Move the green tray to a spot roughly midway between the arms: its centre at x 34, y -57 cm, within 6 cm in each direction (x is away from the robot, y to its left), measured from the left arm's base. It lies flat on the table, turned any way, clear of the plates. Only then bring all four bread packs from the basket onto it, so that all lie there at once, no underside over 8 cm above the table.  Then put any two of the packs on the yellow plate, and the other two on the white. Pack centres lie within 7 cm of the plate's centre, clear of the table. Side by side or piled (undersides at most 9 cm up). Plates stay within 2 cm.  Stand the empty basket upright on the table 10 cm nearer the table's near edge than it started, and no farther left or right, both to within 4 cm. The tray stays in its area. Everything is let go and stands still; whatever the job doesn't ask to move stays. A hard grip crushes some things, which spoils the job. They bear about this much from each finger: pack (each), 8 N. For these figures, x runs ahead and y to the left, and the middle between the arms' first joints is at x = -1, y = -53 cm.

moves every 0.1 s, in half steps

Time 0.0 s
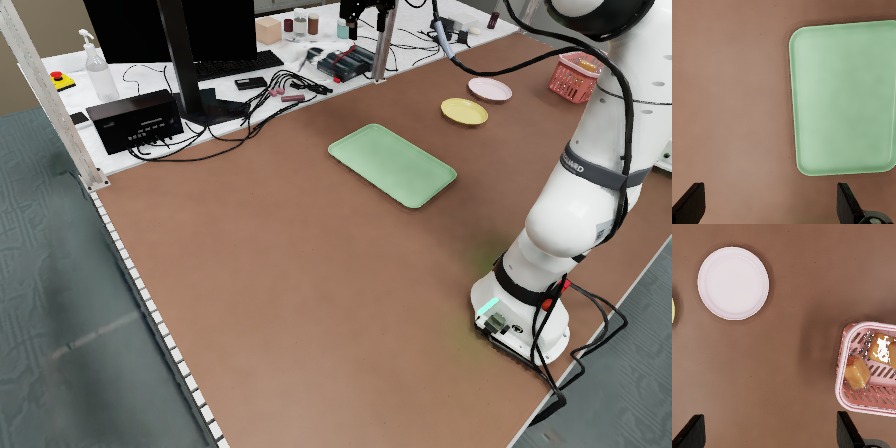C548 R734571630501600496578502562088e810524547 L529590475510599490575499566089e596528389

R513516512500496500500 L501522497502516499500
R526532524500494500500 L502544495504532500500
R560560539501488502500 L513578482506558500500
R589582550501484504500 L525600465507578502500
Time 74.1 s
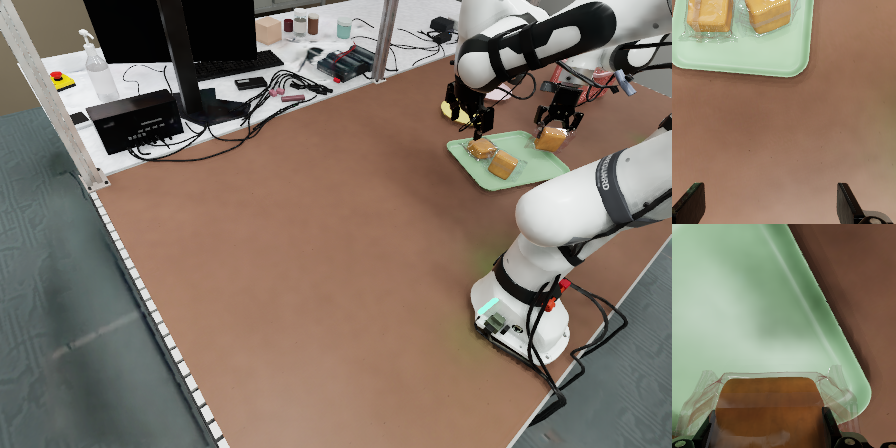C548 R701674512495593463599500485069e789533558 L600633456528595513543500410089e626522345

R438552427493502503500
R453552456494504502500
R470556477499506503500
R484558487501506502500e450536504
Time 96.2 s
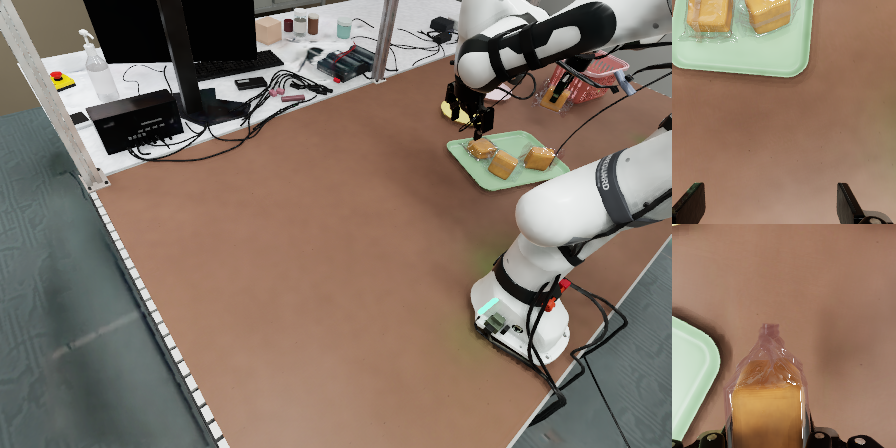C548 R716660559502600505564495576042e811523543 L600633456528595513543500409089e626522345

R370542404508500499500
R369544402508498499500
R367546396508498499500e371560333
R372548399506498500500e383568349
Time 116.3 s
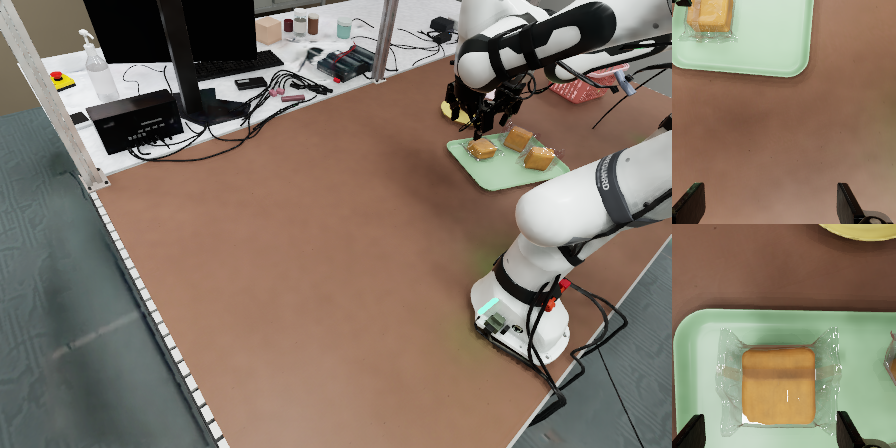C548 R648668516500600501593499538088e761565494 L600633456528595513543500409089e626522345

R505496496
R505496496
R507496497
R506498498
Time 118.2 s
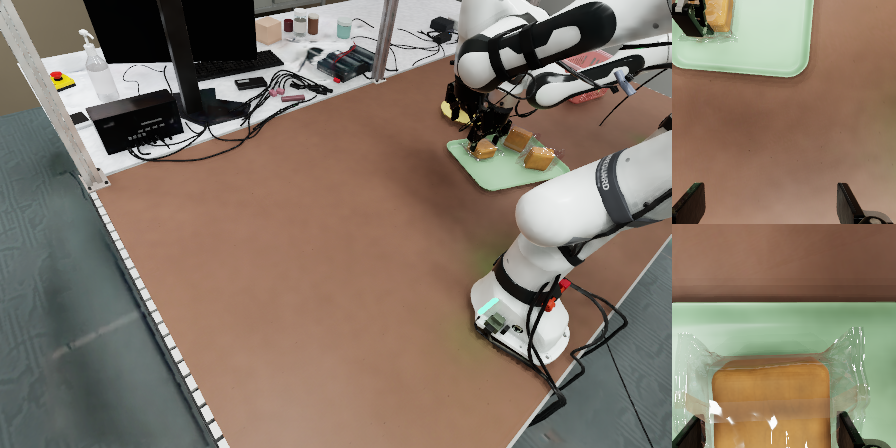C548 R649689515504600499593496536087e755575494 L600633456528595513543500409089e626522345

R499508509503496507481
R499508509503496507484
R501508508503496507494
R501508508502496506500
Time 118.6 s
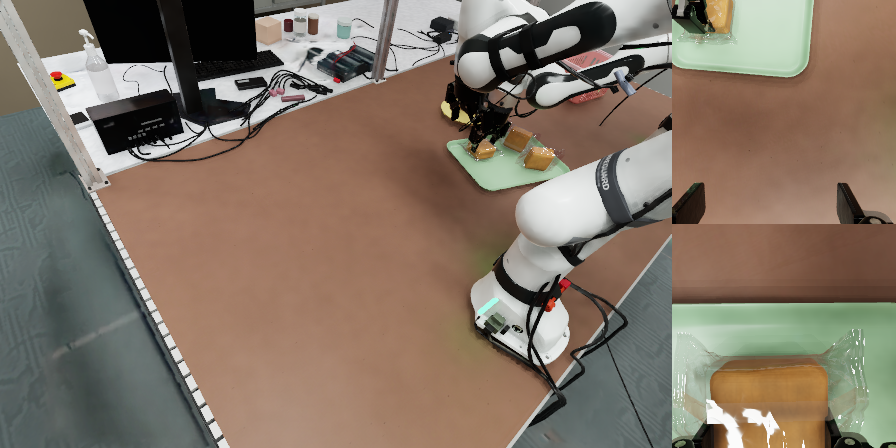C548 R649689515504600499593497536069e755575494 L600633456528595513543500409089e626522345

R501508508504496505500
R503508507504496505500
R504506505
R505502502
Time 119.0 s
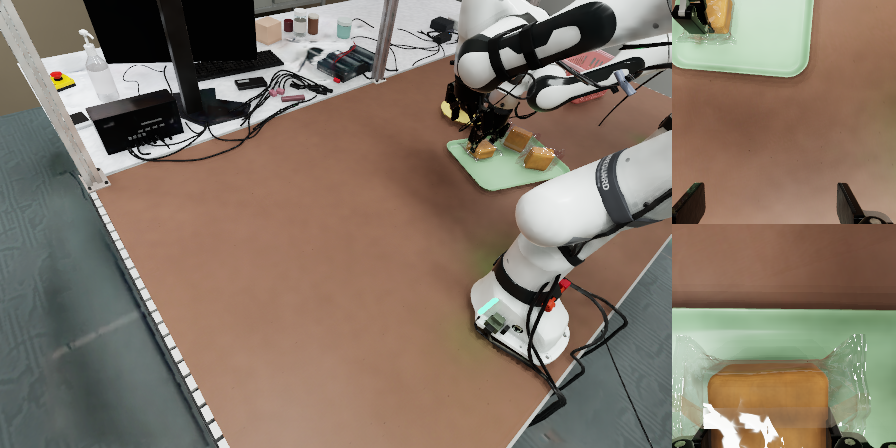C548 R648690516501600501593498537069e756575493 L600633456528595513543500409089e626522345

R505500502
R505498502
R514474503
R522452502
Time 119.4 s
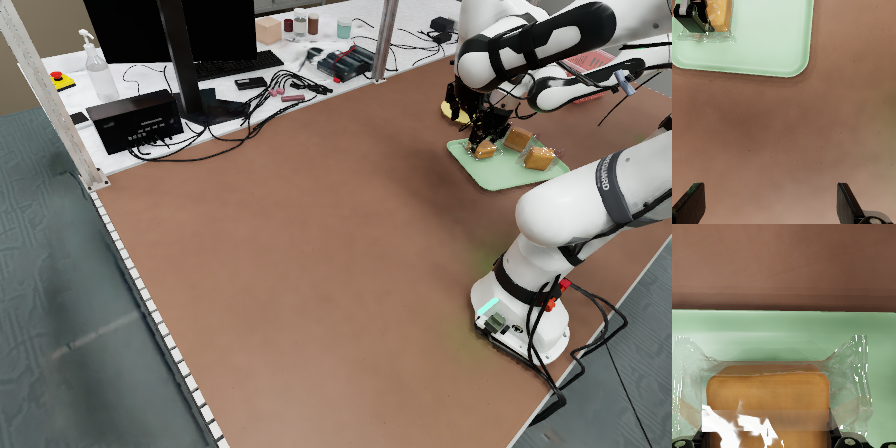C548 R649690517501600502593498537069e757574493 L600633456528595513543500409089e626522345

R519420499
R514394492
R501396491e523456500
R493408492e511472507
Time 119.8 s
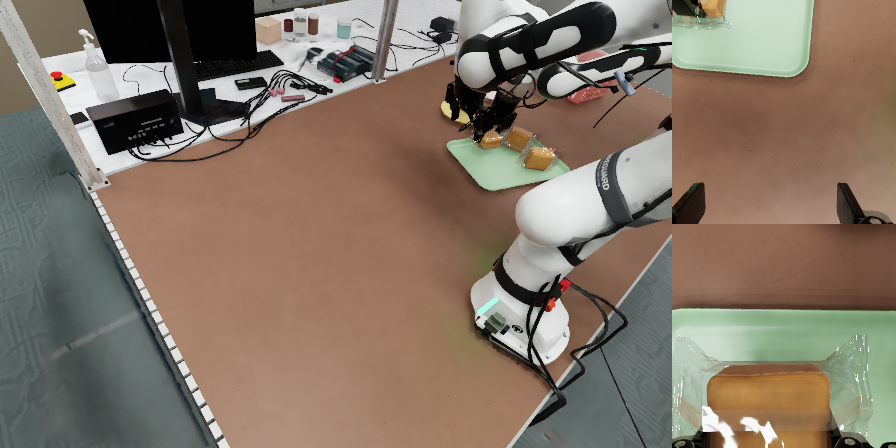C548 R650680517499600501593501537069e760569491 L600633456528595513543500409089e626522345

R494440496500500494500
R496468500500500494500
R497486499502500493500
R497490499502500495500
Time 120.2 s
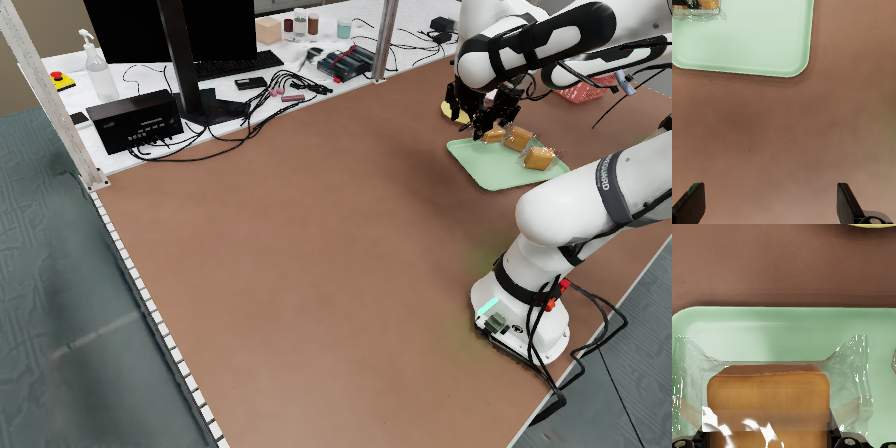C548 R649674516499600499593501537069e761567492 L600633456528595513543500409089e626522345

R496490500502500495500
R496490500502500495500
R494490500502500495500
R493492503
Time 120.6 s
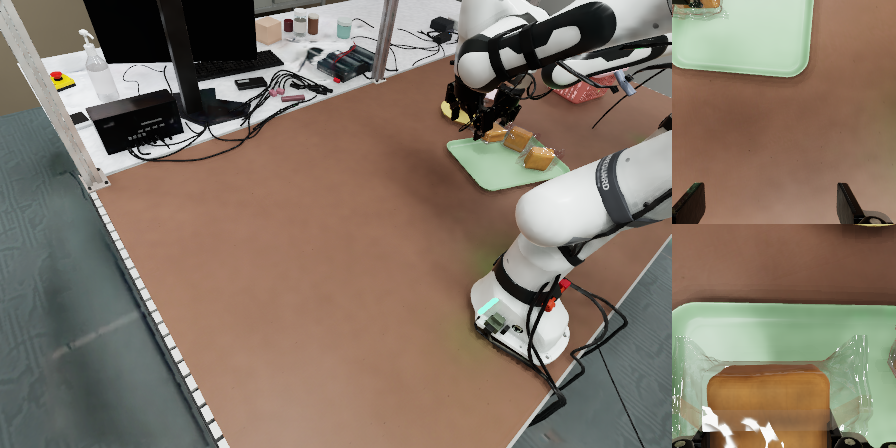C548 R650673516501600499593500538069e761567492 L600633456528595513543500409089e626522345

R493498505
R495502504
R497506503
R498508501
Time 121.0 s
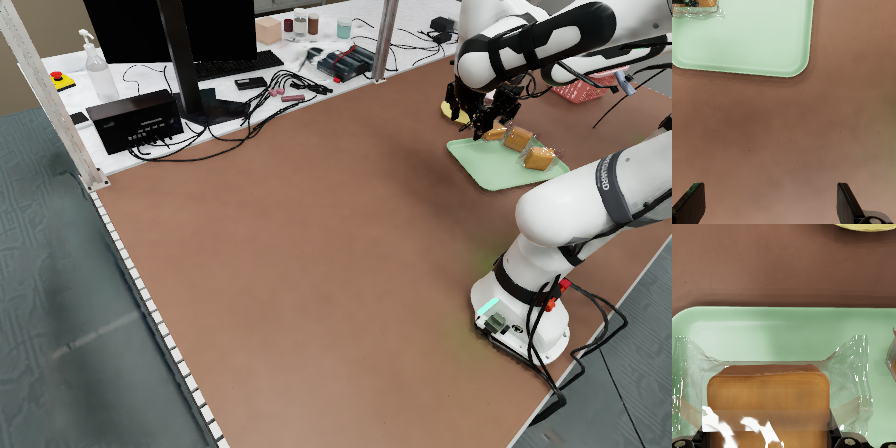C548 R649672516501600500593499537069e760567493 L600633456528595513543500409089e626522345

R497508499
R499506498
hold
hold
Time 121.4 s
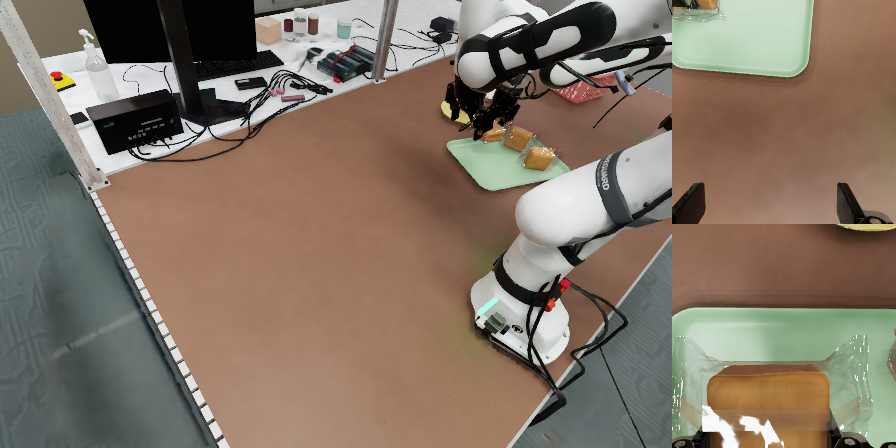C548 R649673516502600501593498537069e760568493 L600633456528595513543500410089e626522345

hold
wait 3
R497502525500512500500
R495506549501526502500
R485514596503550501500
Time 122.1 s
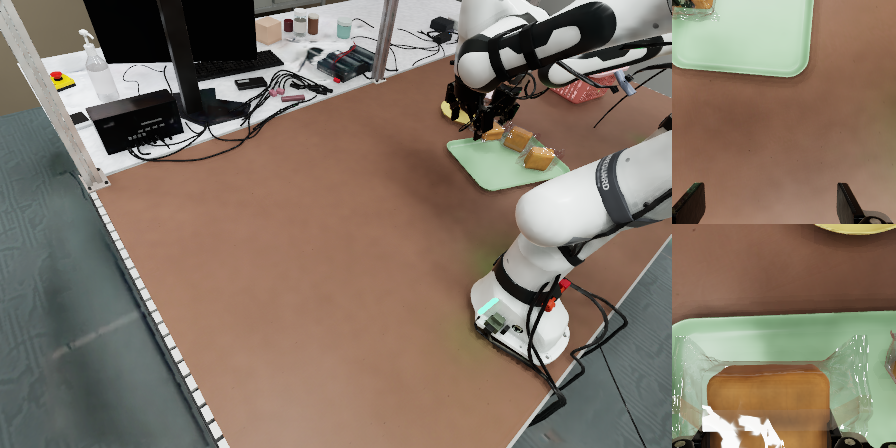C548 R649673518502600501595498532069e760568493 L600633456528595513543500410089e626522345

R475520633503568501500
R473526651503584501500
R473530655501592502500
R476532641503594501500
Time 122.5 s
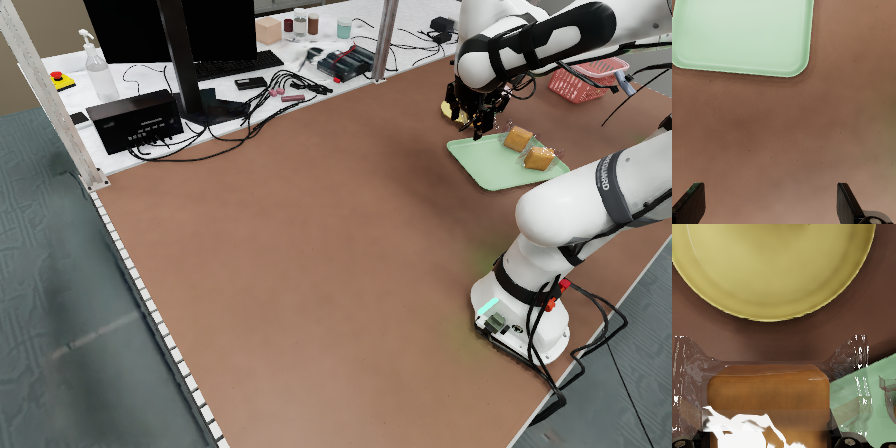C548 R646676543502600502599498487069e753572501 L600633456528595513543500410089e626522345

R479530625503596501500
R482528611502588499500
R487524601502580499500
R480524600500552500500e468560551
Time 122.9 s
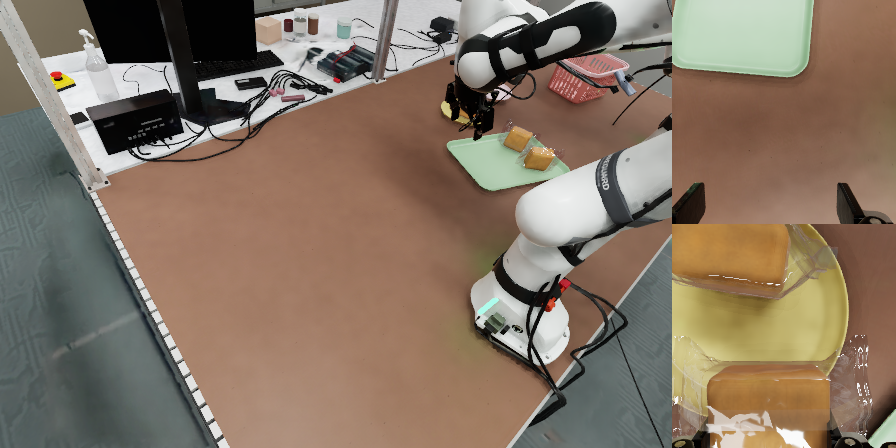C548 R645679560503600502586499449069e749578508 L600633456528595513543500410089e626522345

R473524600501530502500
R471530575501512502500
R471536549
R486544518
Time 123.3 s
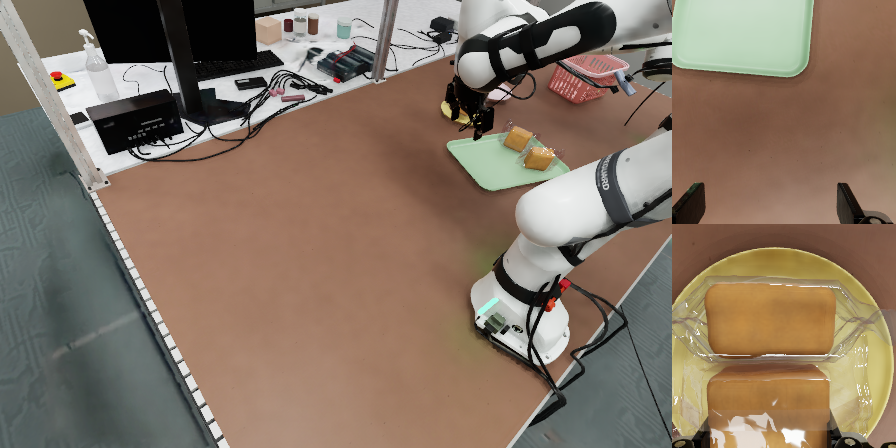C548 R644683574503600503579499438069e745584516 L600633456528595513543500410089e626522345

R497550497
R498538488
R495522491
R490506495
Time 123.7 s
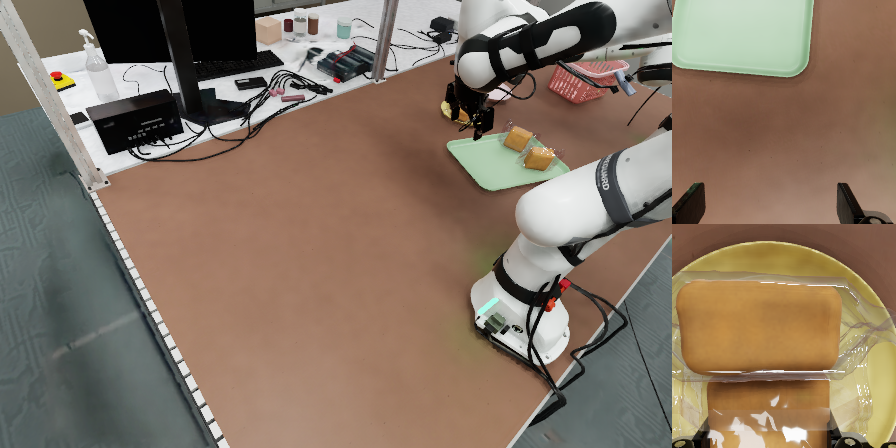C548 R645689574505600503579497438069e744588516 L600633456528595513543500410089e626522345

R486498497498500507500
R486496497498502507500
R487498499500502506500
R489498500
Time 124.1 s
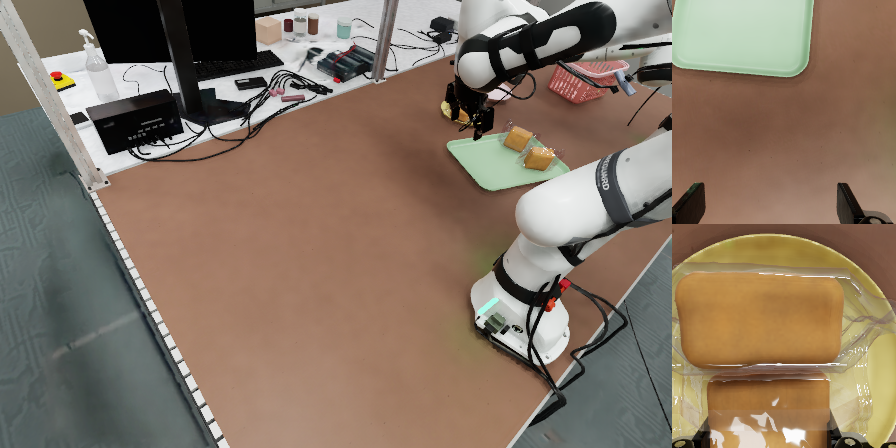C548 R644689574504600502578498438069e744588516 L600633456528595513543500410089e626522345

R493498503
hold
hold
hold
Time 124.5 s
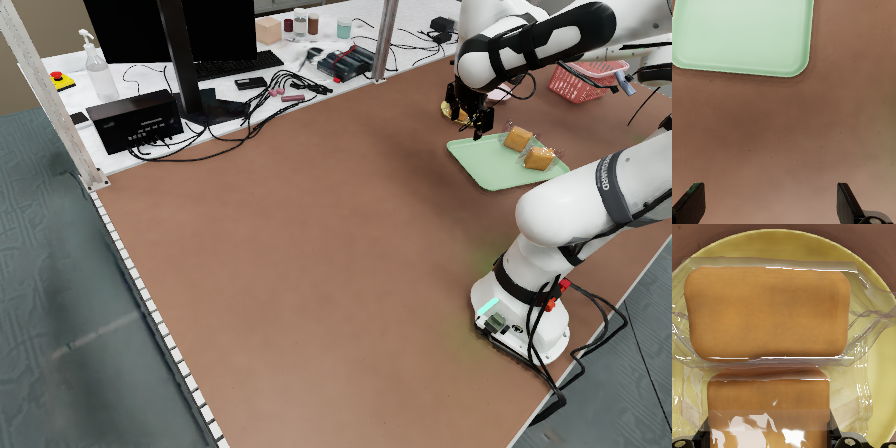C548 R643689574502600502578499438069e744588516 L600633456528595513543500410089e626522345

R503502501
R504502500
R504502500
R503502501
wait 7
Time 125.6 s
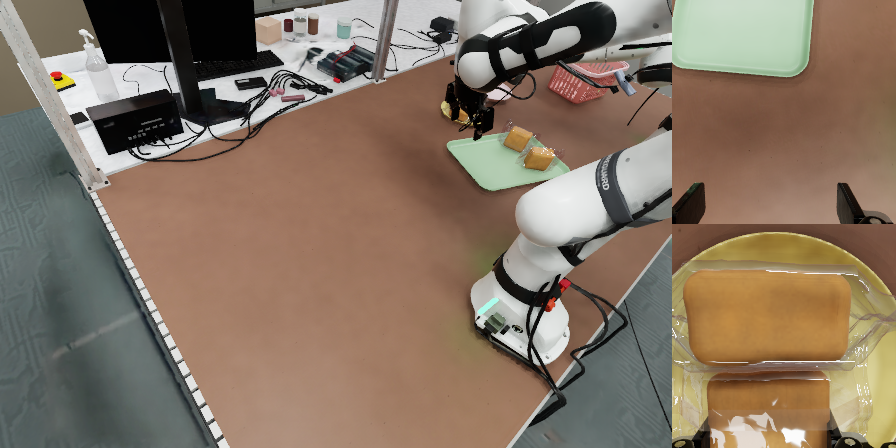C548 R643689574503600503578500438069e744589516 L600633456528595513543500410089e626522345

R501498497498500501520
R501498497498500501520
R502498499498500501516
R502498499498498501507
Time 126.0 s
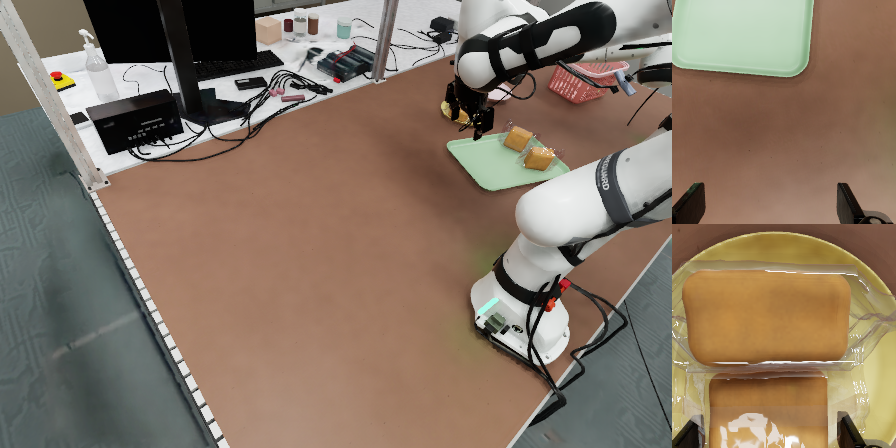C548 R643689574503600503578500438089e744589516 L600633456528595513543500410089e626522345

hold
hold
hold
hold
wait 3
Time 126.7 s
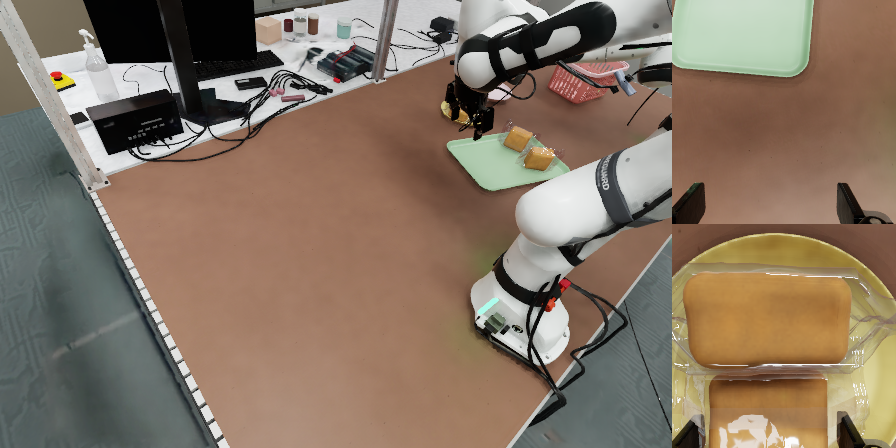C548 R643689574502600502579500438088e744588515 L600633456528595513543500410089e626522345

R511474494
R521448488
R531420475499490498500
R542400463499478498500
